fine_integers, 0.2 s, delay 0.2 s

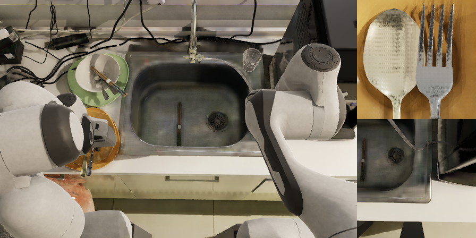R 328 -252 551, 5 -2 -100, 2 -100 3, 78. L 309 335 250, -20 -3 -98, 7 -100 1, 41. Camera -27 3 1343, 38 2 -92, 2 -100 -1
32773,-25209,55148,31157,322,797,7800,30869,33465,24952,31049,1034,-3089,4080

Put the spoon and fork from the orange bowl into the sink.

32770,-25207,55143,31157,323,794,7800,30779,33645,24996,31077,1208,-3057,4255
